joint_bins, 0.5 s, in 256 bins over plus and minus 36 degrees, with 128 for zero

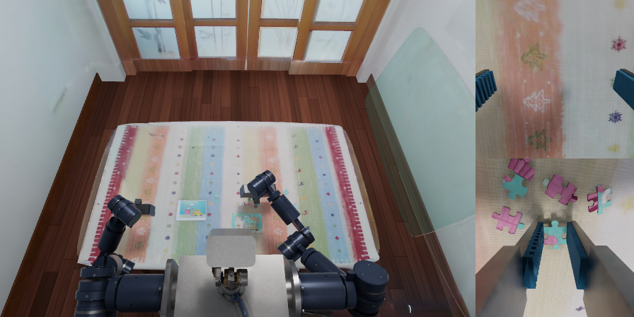R joints 147 -118 63 44 12 -92 35, 499 -100 24, 14 18 -97, -11 98 17, 18. L joints -106 -77 117 -135 -17 128 -36, 383 415 107, 26 -2 -97, -3 -100 2, 92. Camera -124 -4 1357, 55 -2 -84, -1 -100 1

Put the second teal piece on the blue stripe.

129 133 118 129 140 129 132 92 128 128 128 128 128 128 128 254
